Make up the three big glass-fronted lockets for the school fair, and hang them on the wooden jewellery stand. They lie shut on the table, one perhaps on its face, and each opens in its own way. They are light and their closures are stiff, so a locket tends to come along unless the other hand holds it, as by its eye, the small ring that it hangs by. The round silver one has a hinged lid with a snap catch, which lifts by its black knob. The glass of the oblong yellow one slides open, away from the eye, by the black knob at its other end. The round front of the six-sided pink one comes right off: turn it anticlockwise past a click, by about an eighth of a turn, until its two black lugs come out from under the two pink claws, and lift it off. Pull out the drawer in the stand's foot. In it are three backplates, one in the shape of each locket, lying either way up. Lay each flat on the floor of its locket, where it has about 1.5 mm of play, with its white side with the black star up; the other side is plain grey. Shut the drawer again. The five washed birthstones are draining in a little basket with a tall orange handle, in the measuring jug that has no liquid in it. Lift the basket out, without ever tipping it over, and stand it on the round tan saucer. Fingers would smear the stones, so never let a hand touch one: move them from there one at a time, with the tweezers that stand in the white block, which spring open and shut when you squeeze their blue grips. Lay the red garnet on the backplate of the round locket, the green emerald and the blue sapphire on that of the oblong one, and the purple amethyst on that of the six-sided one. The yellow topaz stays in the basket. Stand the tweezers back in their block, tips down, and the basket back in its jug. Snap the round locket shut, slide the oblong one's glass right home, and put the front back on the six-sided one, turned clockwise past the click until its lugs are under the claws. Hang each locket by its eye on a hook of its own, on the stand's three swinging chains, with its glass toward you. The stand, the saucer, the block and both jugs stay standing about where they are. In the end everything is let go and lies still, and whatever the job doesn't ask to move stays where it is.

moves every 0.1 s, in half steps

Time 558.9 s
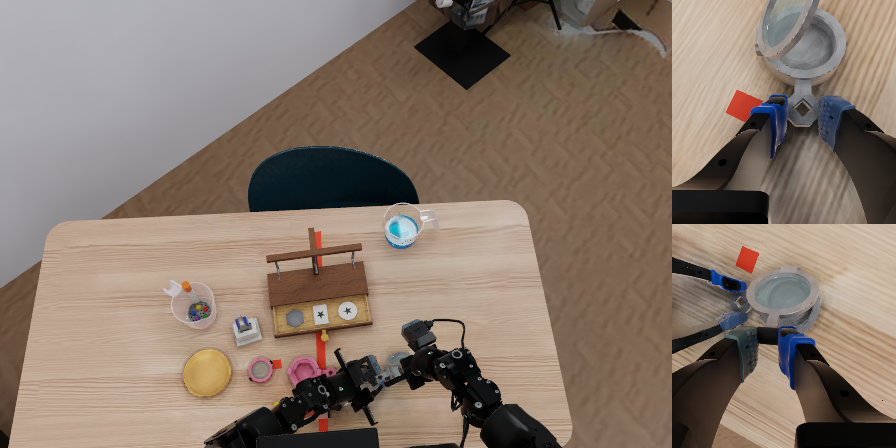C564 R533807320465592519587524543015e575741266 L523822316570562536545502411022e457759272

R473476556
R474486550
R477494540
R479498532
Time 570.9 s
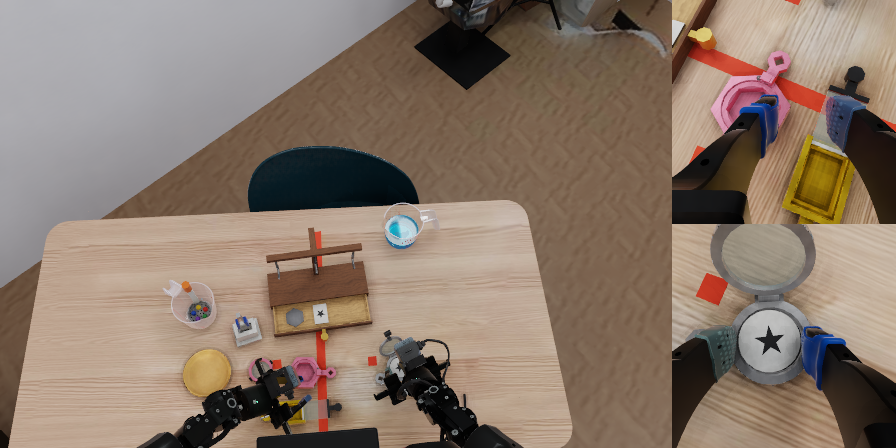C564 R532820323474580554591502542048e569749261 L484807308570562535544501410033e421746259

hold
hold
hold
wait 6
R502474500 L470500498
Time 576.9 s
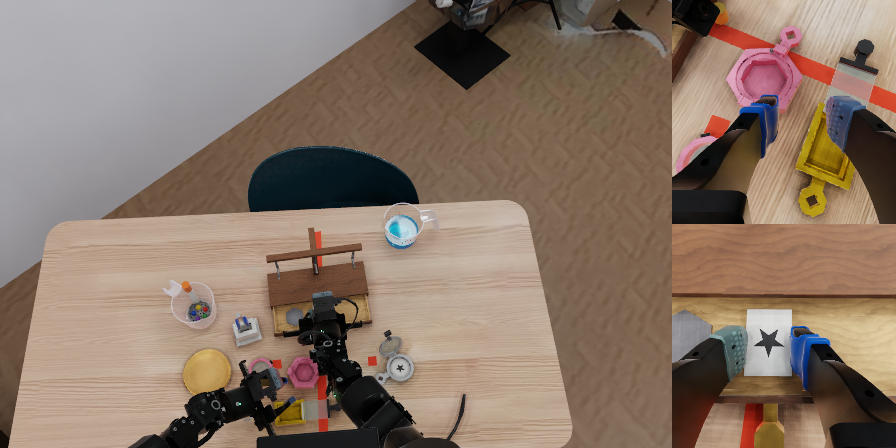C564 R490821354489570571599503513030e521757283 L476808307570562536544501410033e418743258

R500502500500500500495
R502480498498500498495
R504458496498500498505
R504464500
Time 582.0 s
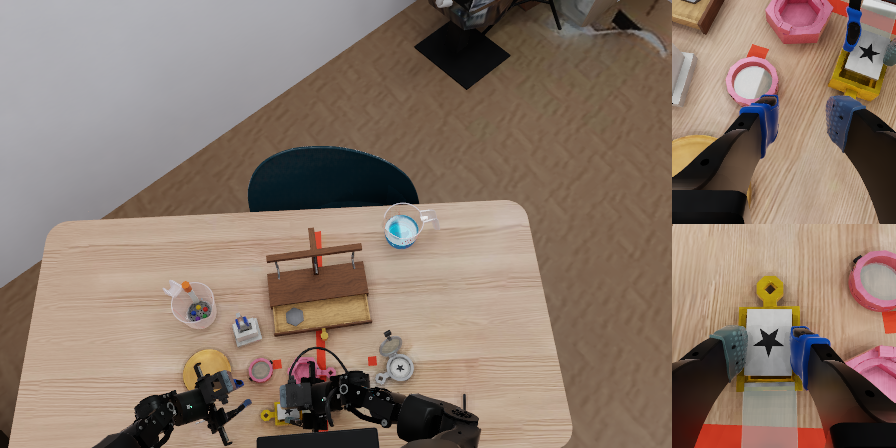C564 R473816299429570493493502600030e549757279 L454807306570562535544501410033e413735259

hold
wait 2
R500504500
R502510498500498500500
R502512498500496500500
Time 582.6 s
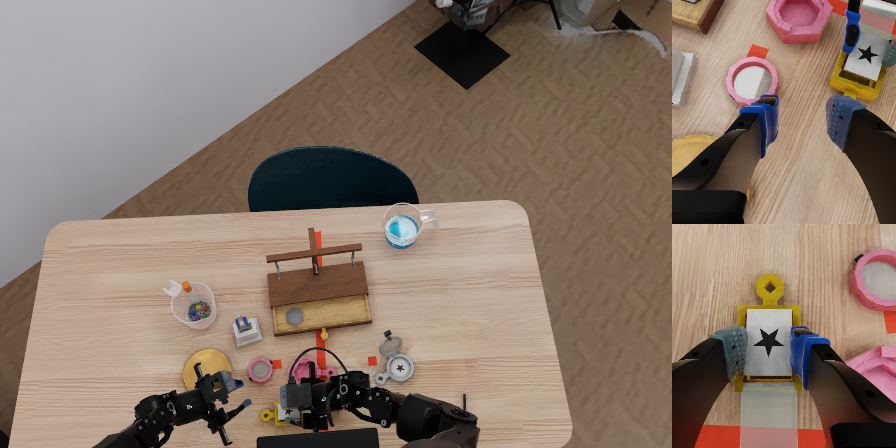C564 R473817298429570493492502600030e548757279 L454807306570562535544501410033e413735259

R502512498
R500506500
hold
hold
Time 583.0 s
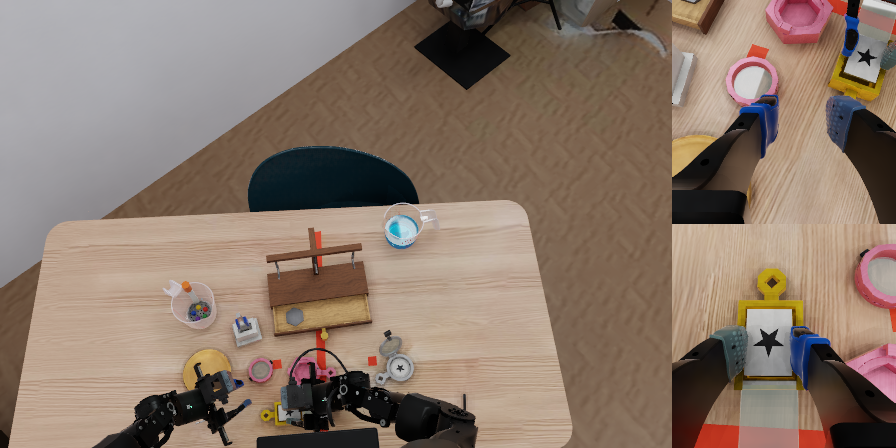C564 R473818298429570492491502600030e548757279 L454807306570562535544501410033e413735259

hold
hold
R500500500500498500514
R500500500500498500507
hold
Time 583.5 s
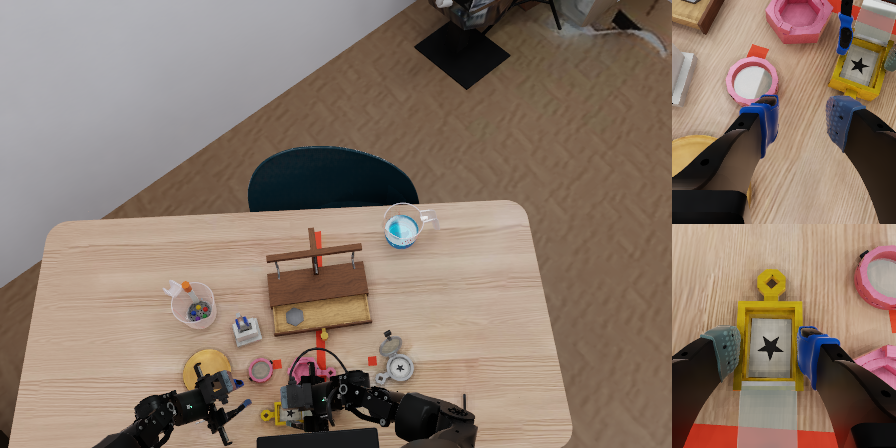C564 R473818298429570492491502600038e548757280 L454807306570562535544501410033e413735259

hold
hold
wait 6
R502474500 L515504517496486502500
R502448500 L527506536492472503500
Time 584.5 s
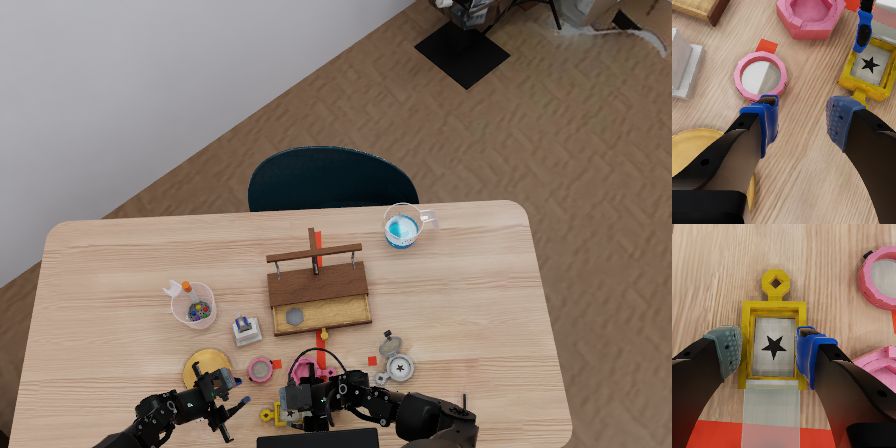C564 R473818298430571491490503599037e548757280 L453808307567564538548501412033e413735259

R530452502 L537502541492468499500
R566476503 L537504533490472499500
R574496502 L526506522492480499500
R576498500 L528504526492480499505
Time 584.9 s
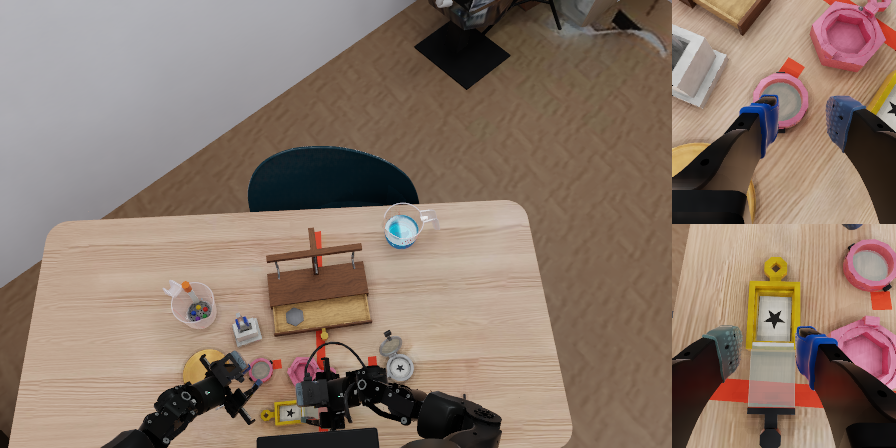C564 R482810298429570491489501599037e558753278 L458809316556568547566498425033e415738259

R575494494 L526506530490474501505
R570496498 L530500527494478500500
R574498498 L530500531494478500500
R577494496 L527502534492476501500
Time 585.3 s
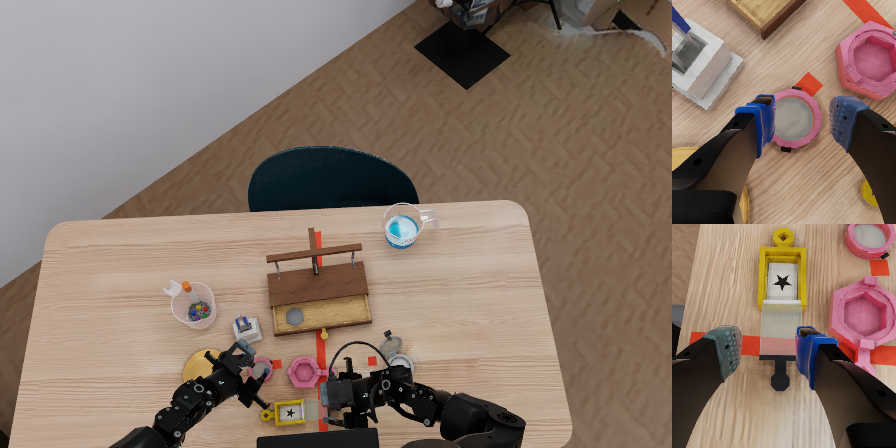C564 R493809298428569491490502599037e566748276 L461810321544573552579497438037e418741260

R572496498 L530500531494480500500
R544500498 L533496539494476500500
R516500497 L532502545492468501500
R504500496 L540500549492466501505
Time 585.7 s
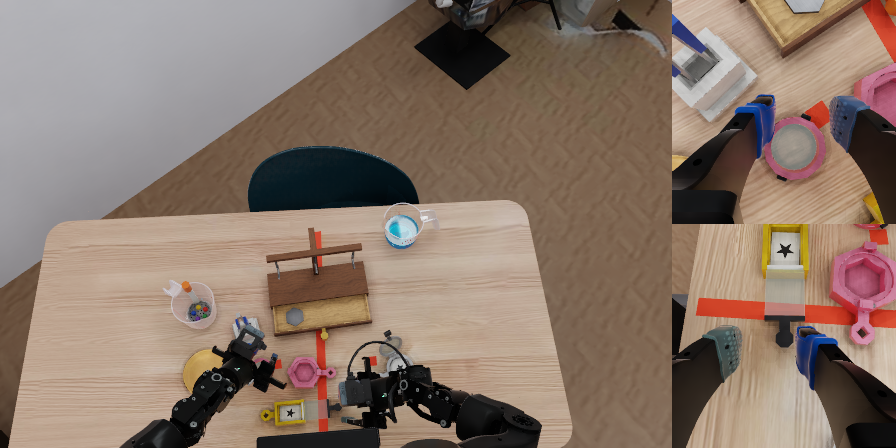C564 R501808298429570492490502600037e570745275 L464812329530577556590497456038e423746263

L540502547490466501505
L536504549490466501505
L538504551490466501500
L540502551490466501500
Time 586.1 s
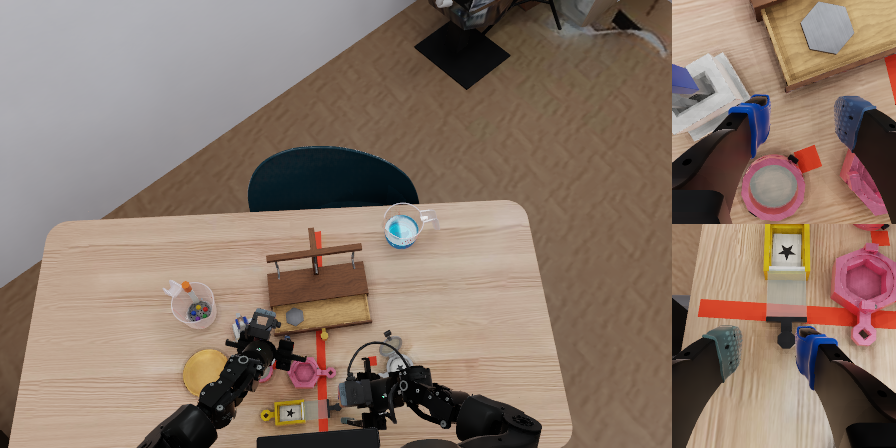C564 R501808298429570491490502600037e570745275 L468814337512583555598498481043e432752269

L542500552490466501500
L540498549492468501500
L538498545492474501500
L533498535494480500500
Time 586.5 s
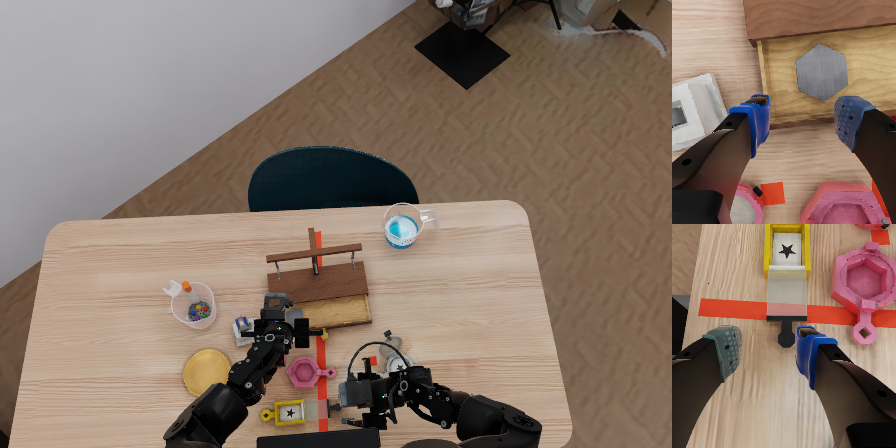C564 R501808298429570491490502600037e570745274 L473815345499587550600500502044e443754277

L524504526498486500500e551506518
L517510517498490500500e543506510
L515516507496492498500
L514514505496494498500
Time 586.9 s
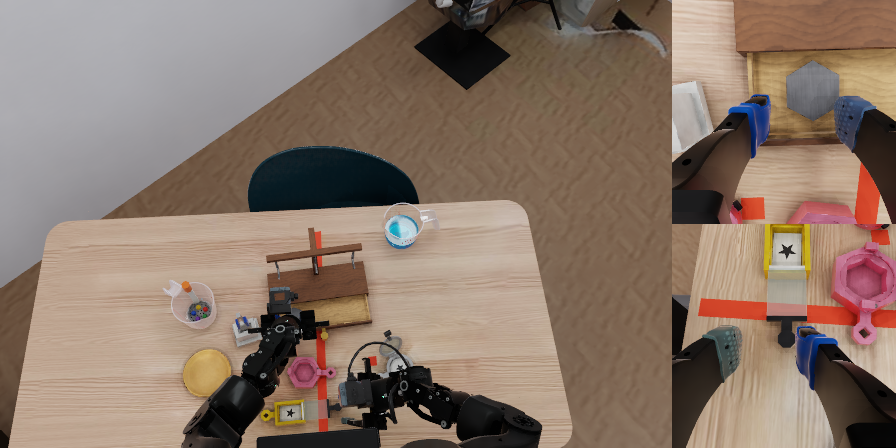C564 R501808298429570491490502600037e570745274 L475818348494588548600501509044e450755280

L511510509498494500500
L511508511498494500500
L513510511
L511506509500496498500
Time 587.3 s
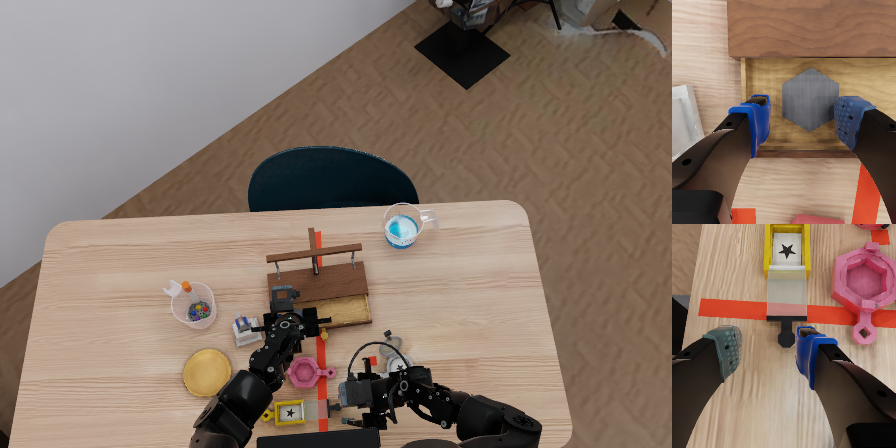C564 R501808298429570491490502600037e570745274 L475820349492588547599502513044e454754282

L510500505
L508498503
L506498500
L506498500
L506500500
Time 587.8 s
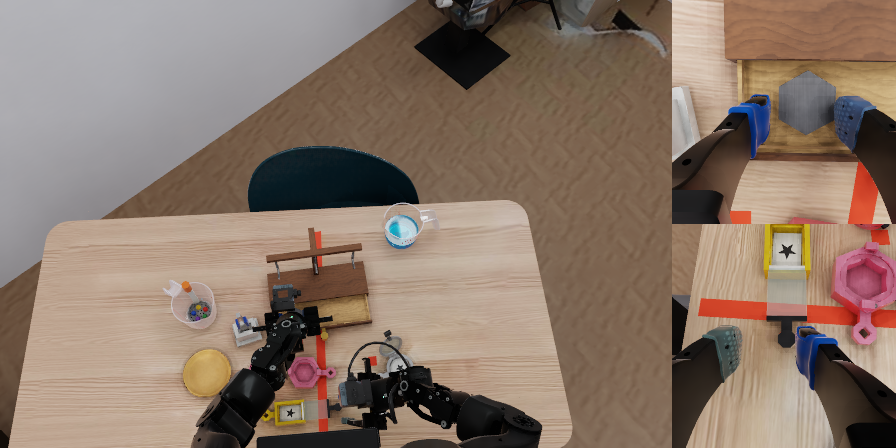C564 R501808298429570491490502600037e570745274 L476820350492588547599502513044e455754283

L504500500
hold
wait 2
L500502504
L502504506
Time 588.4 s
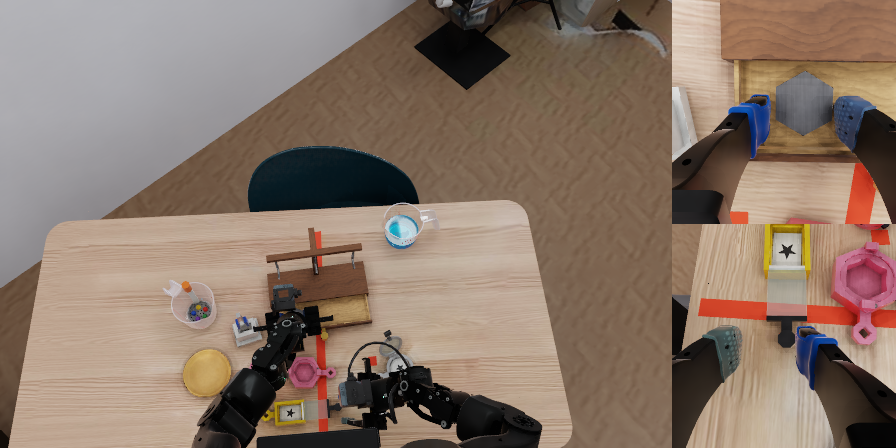C564 R501808298429570491490502600037e570745274 L476820350492588547599502514044e456754283

L502508506
L502510504
L502506500498502500495
L500502500498502500495
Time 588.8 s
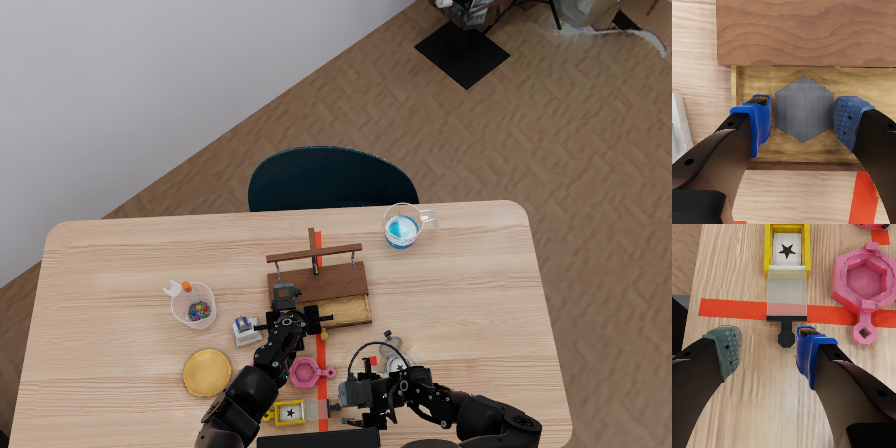C564 R501808298429570491490502600037e570745274 L476821351492588547599501513041e457753284

L500500500500500500490
L500502498500500500490
L500502498500500500490
L500502498498500500495
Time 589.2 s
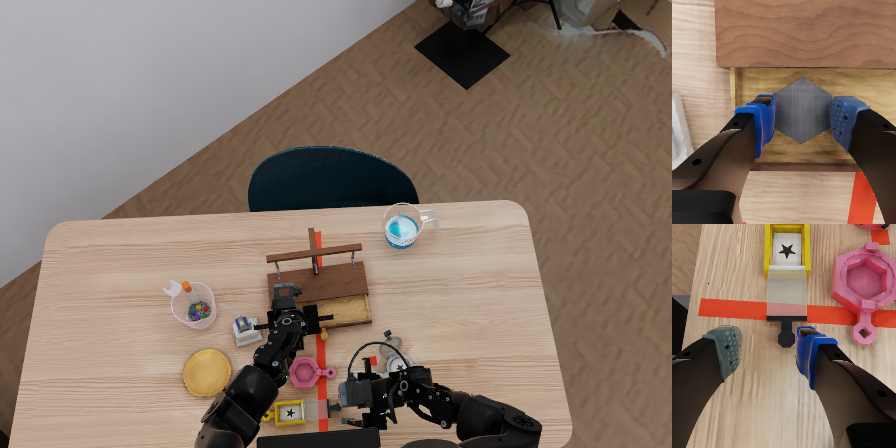C564 R501808298429570491490502600037e570745274 L477821351493588547599501513038e457753284

L500502498498500500495
L498482494500500500495
L497460490500500502505
L496470496
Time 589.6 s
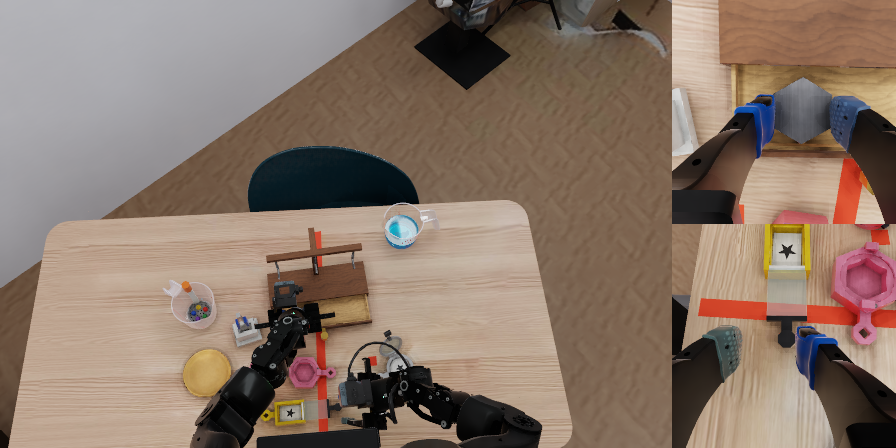C564 R501808298429570491490502600037e570745274 L477816351493588547599500514038e455754283

L492492497
L494504496
L496504496
L496504496
L496504496
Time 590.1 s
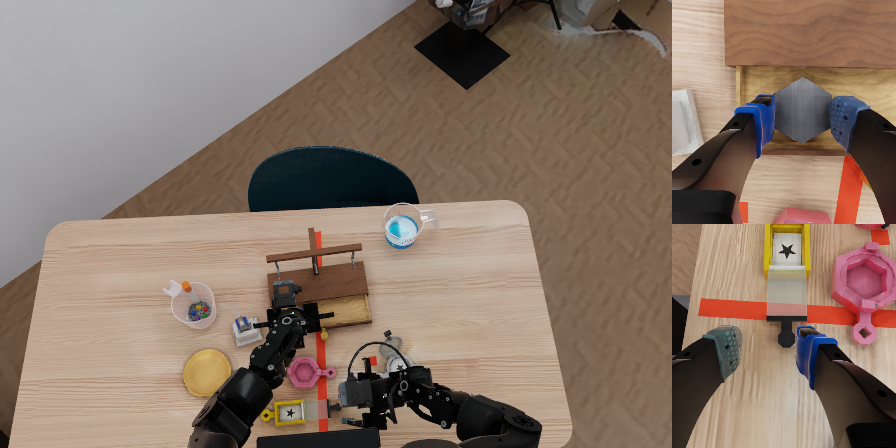C564 R501808298429570491490502600037e570745274 L477816351493588547599501514038e454754283

L496502498
hold
hold
hold
R495494508486510503500 L503488488511500487500
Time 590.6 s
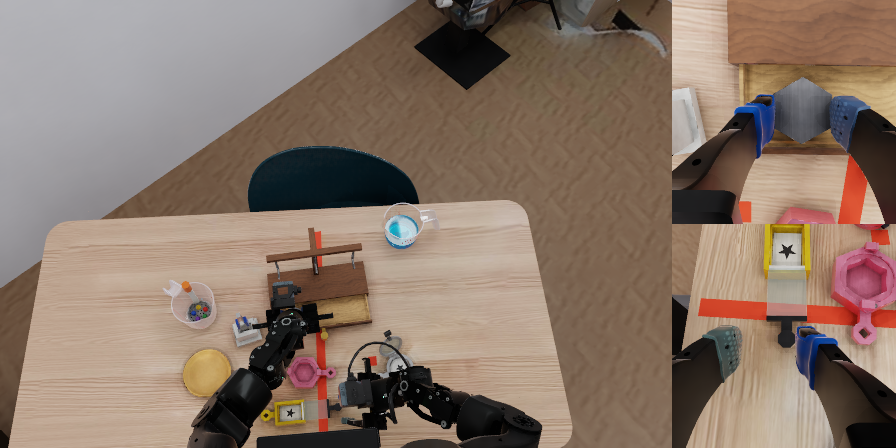C564 R501808298429569491491504600037e570745275 L477816350493588548599500513038e452754281

R493486515472518504500 L504476478520500474500
R492482523466522503500 L499476464525498468500
R488480523467522505500 L493480457523498470500
R488478525469522506500 L498480456523498468500
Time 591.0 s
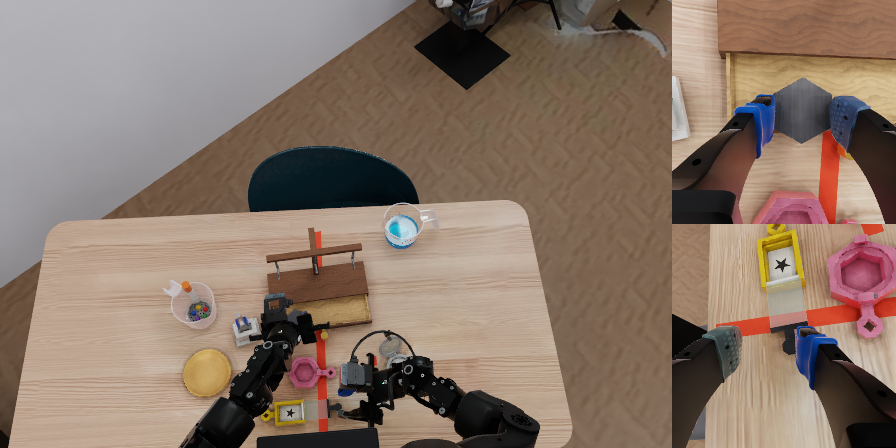C564 R500805300425565485506528596037e569745276 L479809345512577563597478509038e445758269

R490480523468520503500e494492526 L497480458523498468500
R490480523468520503500e494492528 L497480460523496470500
R494482524468518503500 L497480460521496470500e494504429
R492480525468520503505 L499478460523498470500e495500433
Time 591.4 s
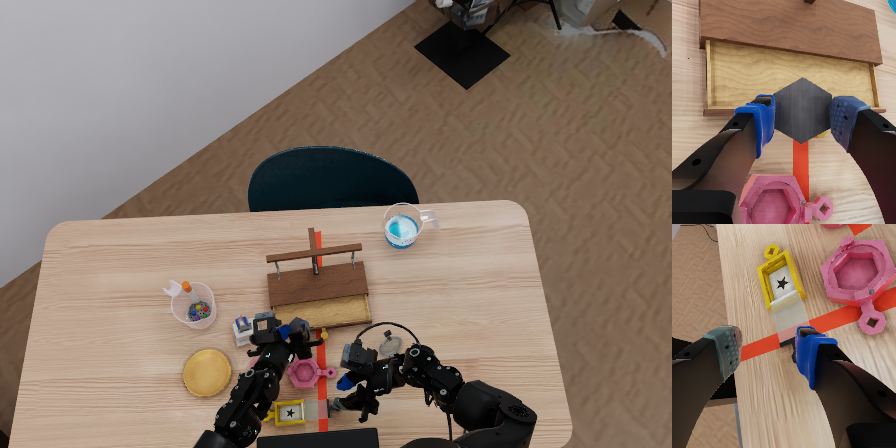C564 R498801304421558481518551584038e568744279 L480803339527560575590456502038e442758256

R492482523468520503505 L497478460523496470500
R490480521468520503500 L497478460521496470500
R490482523468520503500 L497478462523496470500
R490480521468520503500 L495478463523498470500
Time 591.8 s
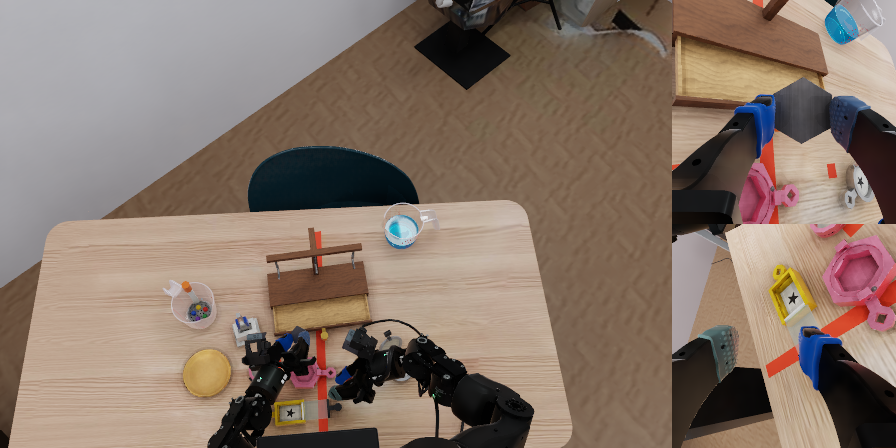C564 R497797307416551480527571565041e567745280 L481797332539537584578437492038e441758247

R490482521468520503500e482530478 L495484463521498470500
R490482521468520503500e455566442 L493484465520496472500
R484480519463528509500 L497482466521496470500
R481482506457528511505 L499478466521496470500
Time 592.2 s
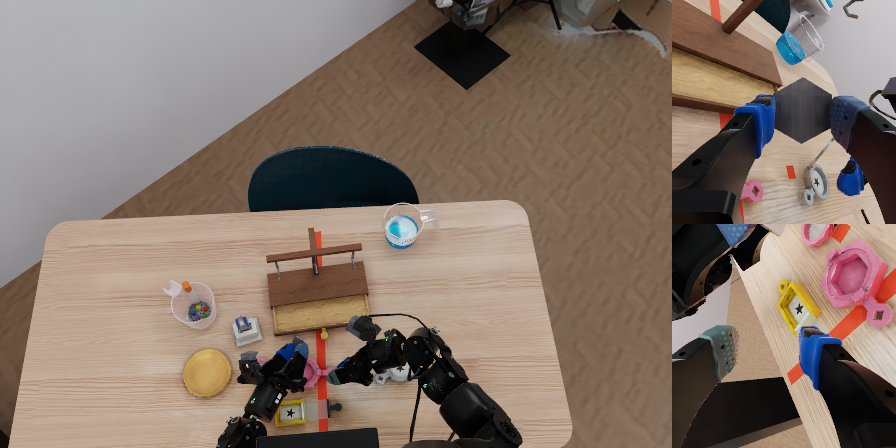C564 R497794312415549480535580549041e562752275 L481792326545516588564426480038e441757242

R479480508457528513505 L501480464521498470500
R479478510461524513500 L505478464523498470500
R481476514465524511500 L507480466523498470500
R483476515465524509500 L507476468523498470500
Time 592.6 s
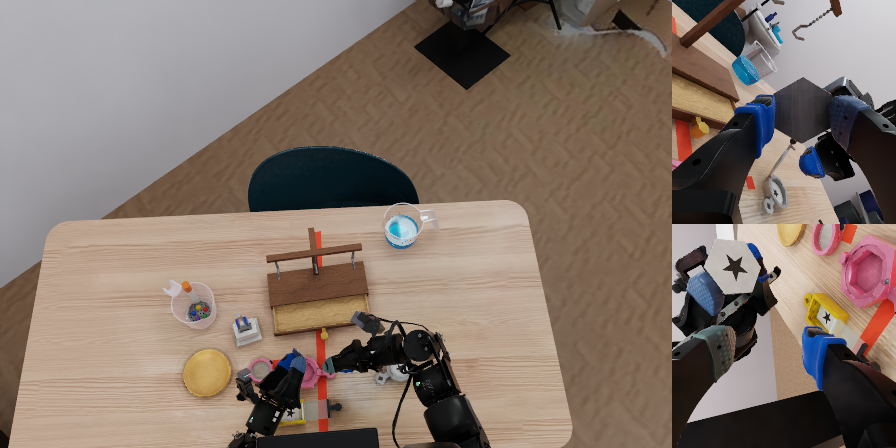C564 R495790315409539485537591516046e552758270 L481786318544487589545417466038e442757241

R485478513463522509500 L506476470523498470500e465498555
R485478513463520509500 L505484484515502483500
R485478515465520509500 L496494504508504499500
R485478517465522509500 L491496511
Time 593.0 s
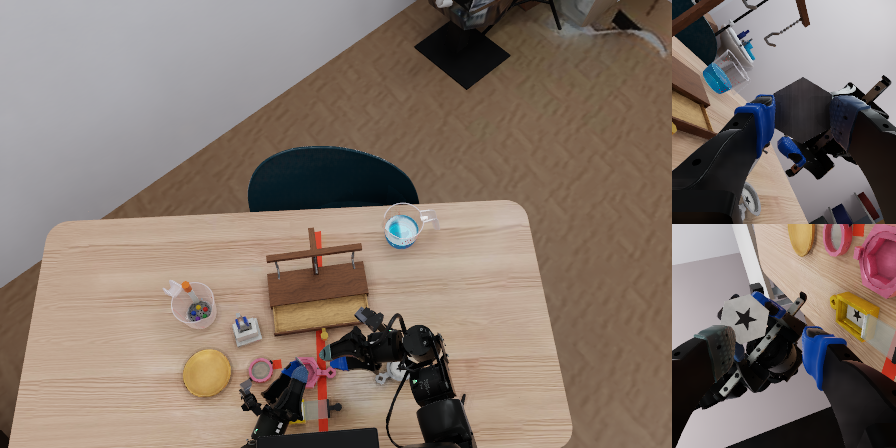C564 R493786319406533490534593486046e547760269 L483784314543476587536416459038e439757247

R485476517465522509500e460512493 L498498506e486498521
R477484506475514506505e457512490 L498498506e484496523
R470490498487508507505 L497496508
R471494492494502505500 L493496509
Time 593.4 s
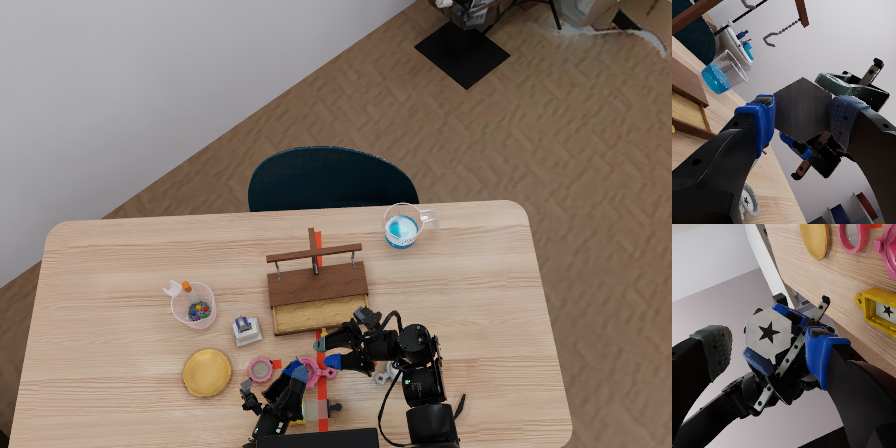C564 R490784320405529494530591470050e541762267 L482783315543475587535416459038e437756250

R477496492494502503500 L496498504
R478496494494502503500e471506492
R478498494494502503500e469506491 Le486496521
R476494496494504505500 Le486496523
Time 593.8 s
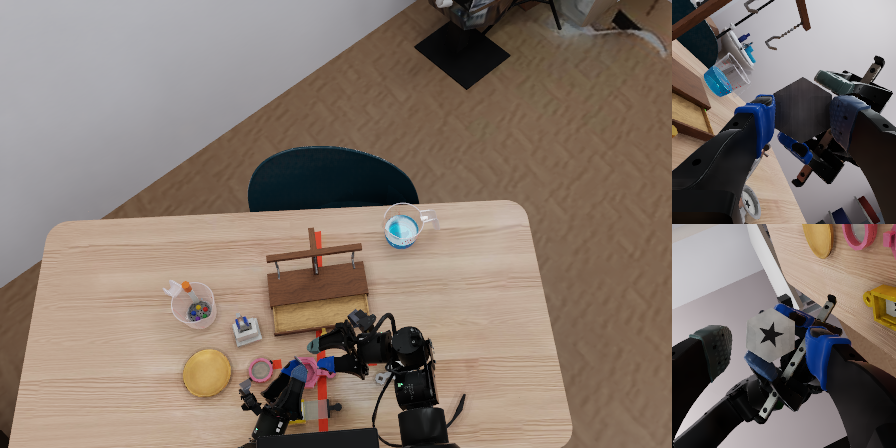C564 R487784319404529494529590466050e538763266 L482784315542475587535416459038e436756251

R482496495496502504500
R490498497 L498498504
R494498498
R496498500
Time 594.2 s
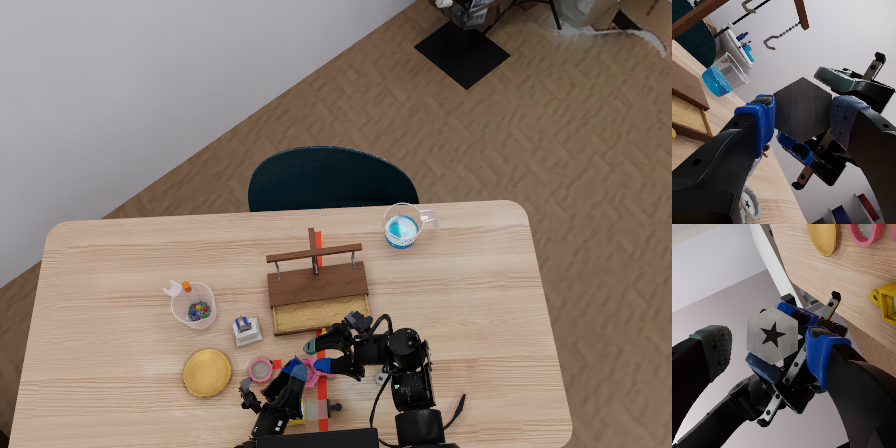C564 R486784319404528495528589465050e536763265 L482783315543475587536416459038e436756252

R496498500
R496498500
hold
hold
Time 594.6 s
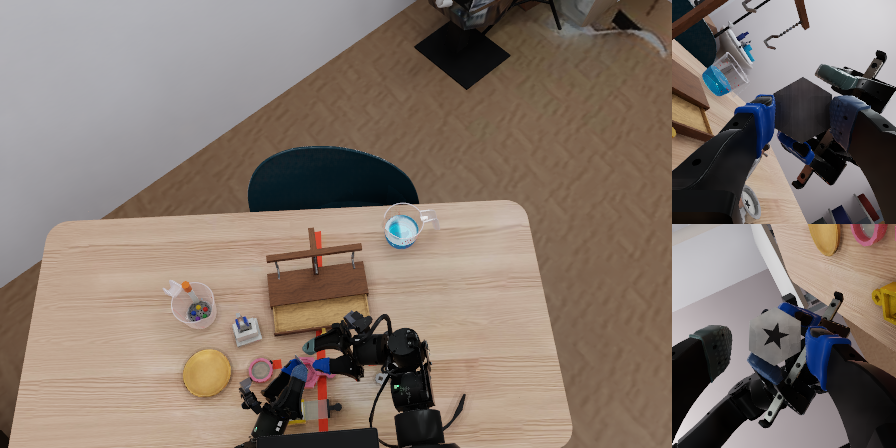C564 R486784319404527495527589465050e536763265 L482783315543475587536416459038e436756253

hold
hold
R494504496
R489506491500502498500
R487508489
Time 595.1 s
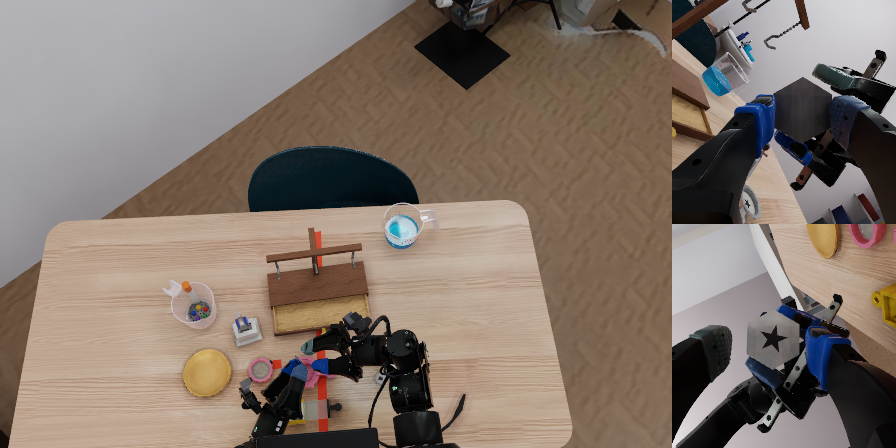C564 R485784318404528496528589464050e536763265 L482783315542475587536416459038e436756253

R489504489
R489504491
R487504493
R485502491
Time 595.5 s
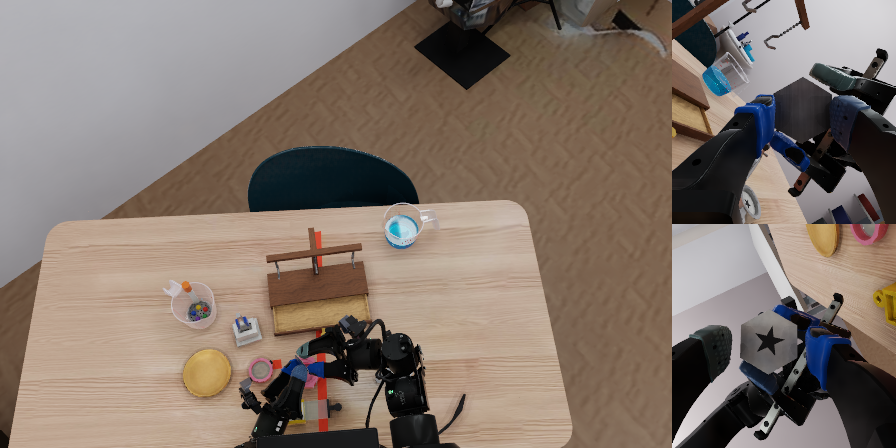C564 R482785317404528496528589464050e535763263 L482783315542475587536416459038e436756253

R491502493500498500495
R496500496500500498495
R498500498500500498490
R498500498500500500490
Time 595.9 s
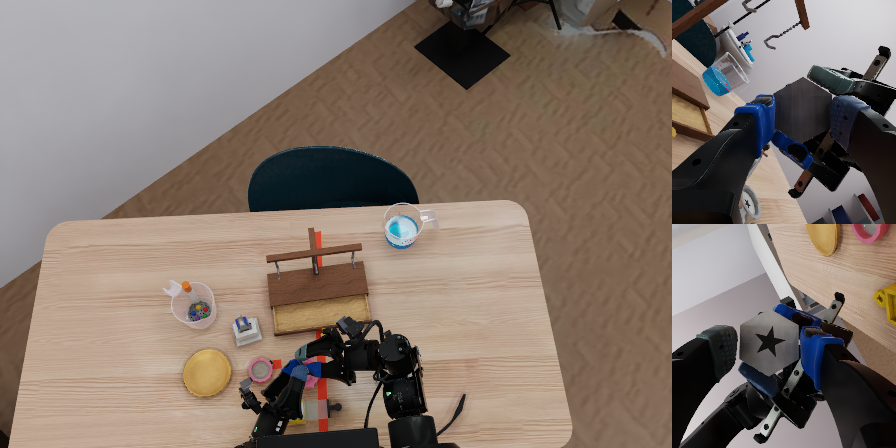C564 R482785317404529496528589464043e534763263 L482783315542475587536416459038e436756253

R498502498500498500490
R500500498500500500490
R500498500502500500495
R500500498500500500495
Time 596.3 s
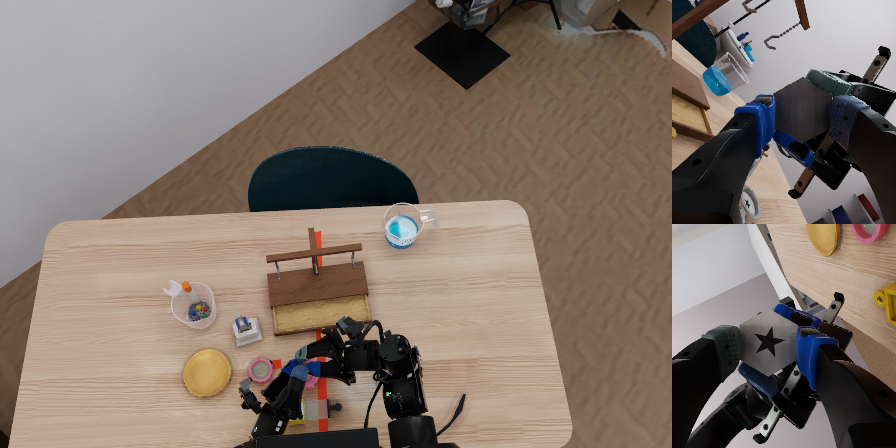C564 R482785316404529496528589464038e534763263 L482783315542475587536416459038e436756253

R500502498500500500495
R500500500500500500505
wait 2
L500500500500500500514
L500500500500500500512
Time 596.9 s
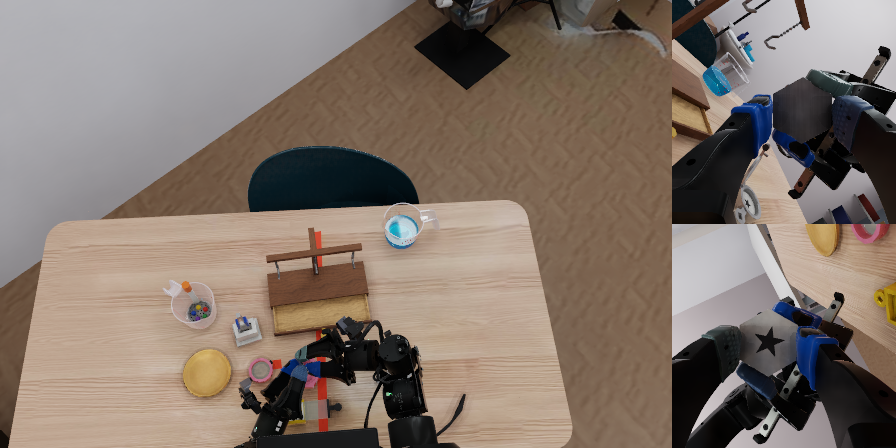C564 R482785316404529496528589464038e534763263 L482783315542475587536416459041e436756253

L500500500500500500508
hold
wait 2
L491502491
L485502483
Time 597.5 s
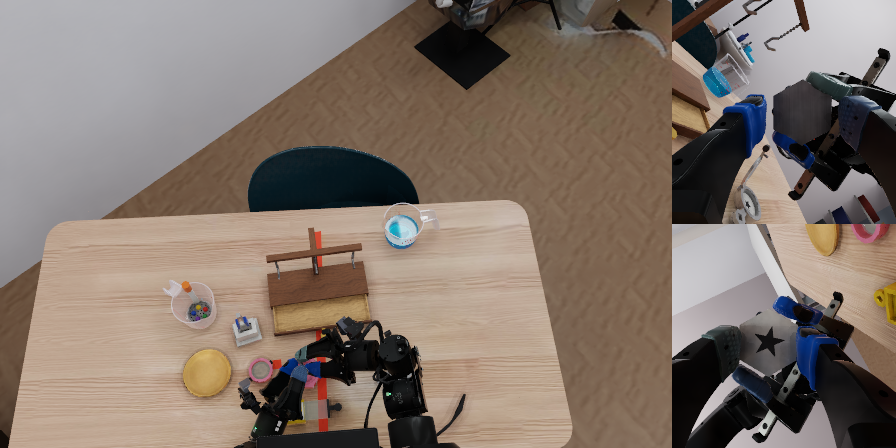C564 R481785316404529496528589464038e534763263 L481783315542475587536416459049e435756252

L484504479
L488506479
L492504481
L491504483
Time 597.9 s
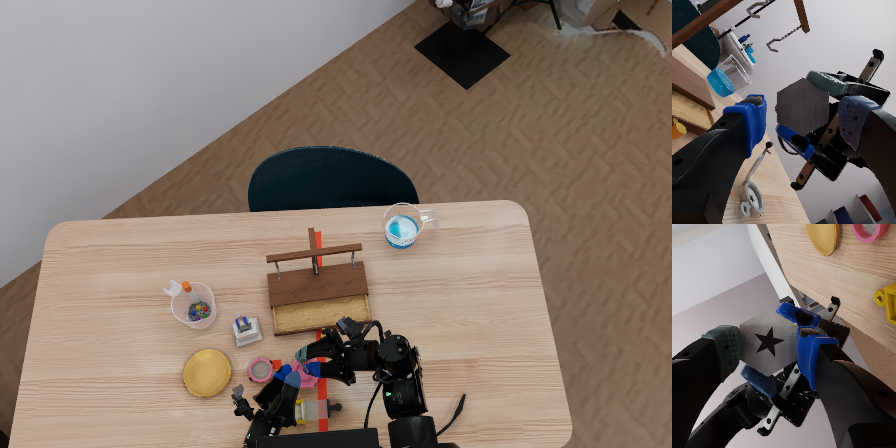C564 R481785316404529496528589464038e534763263 L479784313542475587537417459049e434755251

L491502483
L491502483
L493502485
L499502490
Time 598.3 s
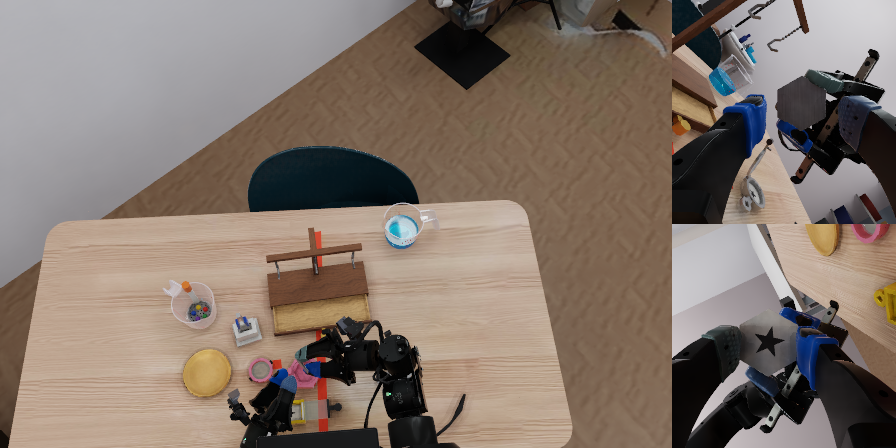C564 R481785316404529496528589464038e534763263 L477784310542475587537417459049e433754250

L500502494
L502502494
L502502494
L502500494
L502500496
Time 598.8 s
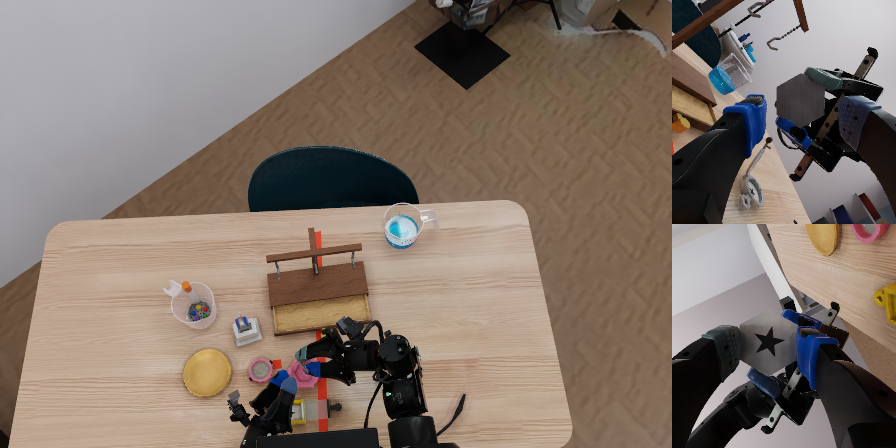C564 R481785316404529496528589464038e534763263 L477784310542475587536416459049e432754250

hold
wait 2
R500510500514490497500 L495506492495502512500
R502520500527482494500 L491512483488504525500
R502524504533478491500 L484518479485504531500
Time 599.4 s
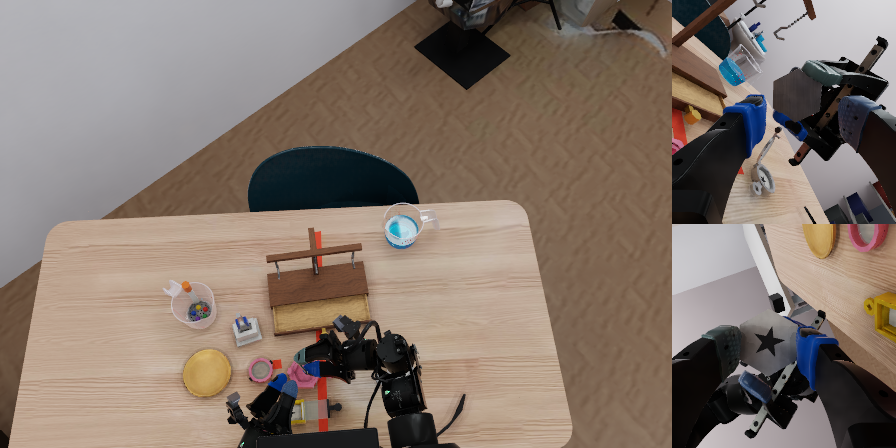C564 R481787316405531492532592478038e535763264 L477785308546484587544419462049e429752248

R502522506535478491500 L482518476485504531500
R502520506535478493500 L482520478483504533500
R502520506533480493500 L482518476483504531500
R502522506533480491500 L482518476485504531500
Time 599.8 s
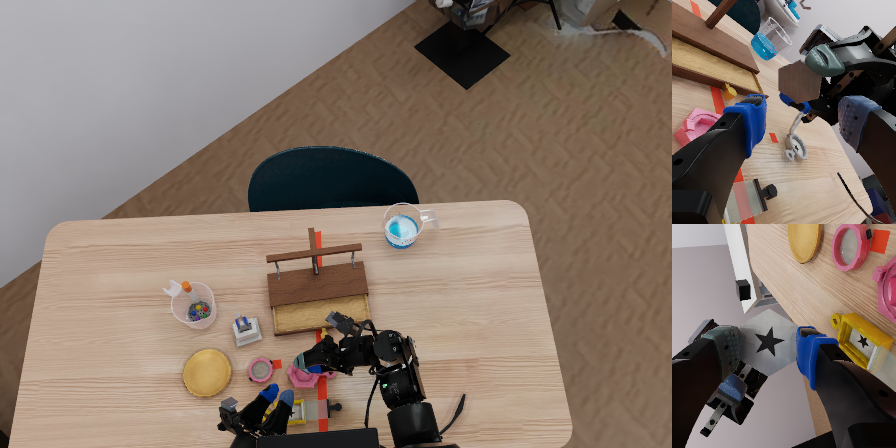C564 R481791316408537487537593502038e536763268 L474788305549501587559426467049e423747246

R502522506535478491500 L482518476485504531500
R502520506535478491500 L484518477483504531500
R501520508533478491500 L482518476483504531500
R502520506533478493500e518492522 L484518477485506531500
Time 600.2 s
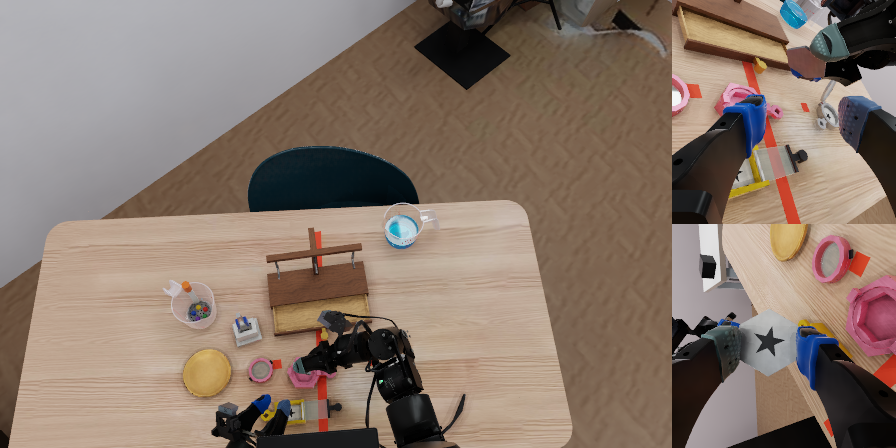C564 R480795317413546483540586533038e537762272 L471792300549523584575440472049e418741245

R502520506535480493500e520492522 L482518478485506531500
R506522504535478491500 L489510487491502517500
R504522504535478491500 L495502494496500506500
R502520506533478491500
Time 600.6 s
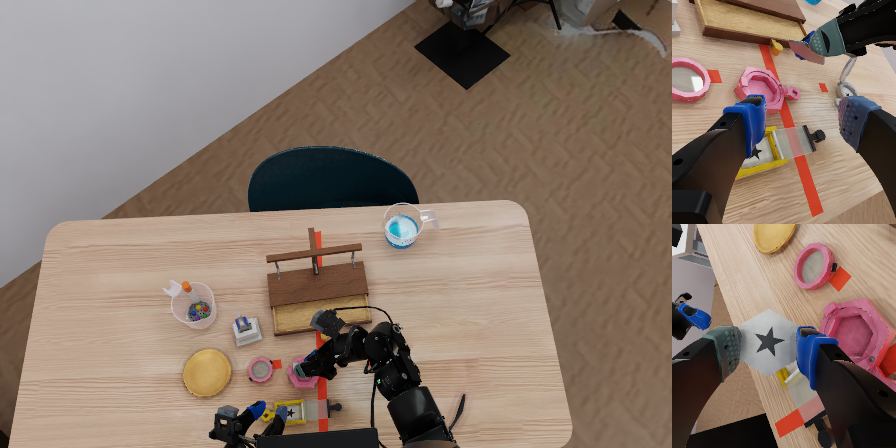C564 R480800317418555483537573558038e539761275 L470794298548532582581447474049e416738244

R500520506533478493500
R500520506535478493500e518490520
R496518504533478493500e534482529
R504522502535476491500
